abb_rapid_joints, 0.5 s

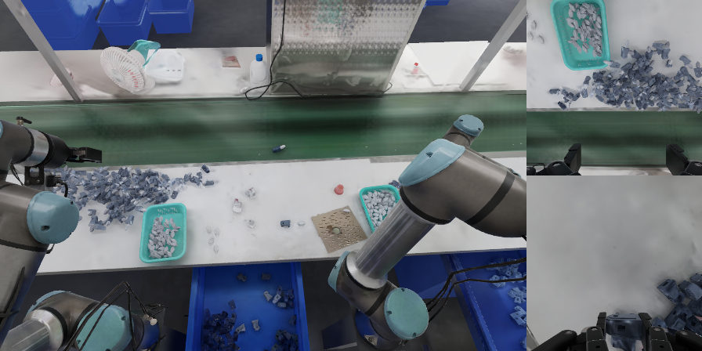R joints 46 -72 108 -126 -90 -104, 486 -669 79, -1 1 -100, -87 50 1, 37. L joints 72 -125 111 -104 -82 -15, 381 440 428, 48 -1 -88, 2 100 -1, 87. Camera -93 -2 1047, 54 -4 -84, -5 -100 1
T_ROB_R: MoveAbsJ [46.0,-72.0,107.9,-125.6,-89.8,-103.8], vmax, fine, tool0;
T_ROB_R: g_MoveTo 37.0;
T_ROB_L: MoveAbsJ [72.2,-125.3,111.2,-103.6,-82.5,-15.0], vmax, fine, tool0;
T_ROB_L: g_MoveTo 87.4;

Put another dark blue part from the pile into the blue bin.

T_ROB_R: MoveAbsJ [48.3,-76.3,104.1,-117.6,-89.9,-101.4], vmax, fine, tool0;
T_ROB_R: g_MoveTo 0.2;
T_ROB_L: g_MoveTo 87.6;
